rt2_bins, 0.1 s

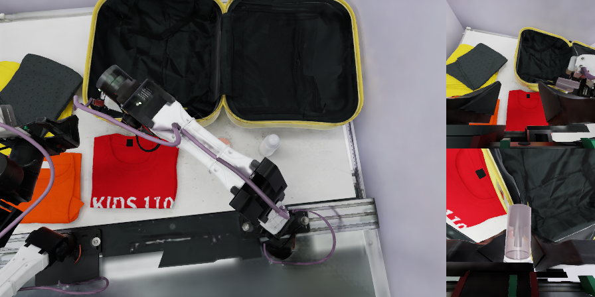R 308 -30 176, 32 16 -93, 88 -42 22, 48. L 294 207 254, 96 -7 -28, -1 -97 23, 91. Camera 66 -159 885, 20 -2 -98, -10 -100 0

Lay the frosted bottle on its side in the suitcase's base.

0 133 130 126 131 127 126 156 128 128 128 128 128 128 0
